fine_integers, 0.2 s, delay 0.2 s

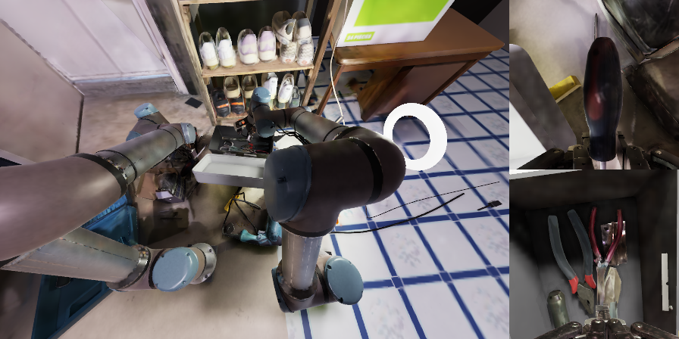R 622 76 109, 4 24 -97, -98 21 1, 0. L 486 374 107, -10 -26 -96, 32 91 -28, 31. Camera 77 -3 770, 47 5 -88, 5 -100 -3
62199,7587,10872,-18452,22973,2396,0,48586,37443,10675,-5172,-30126,4277,3106

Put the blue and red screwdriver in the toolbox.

62305,7583,14077,-18430,22925,2327,37,48792,37713,14653,-5196,-30183,4257,11
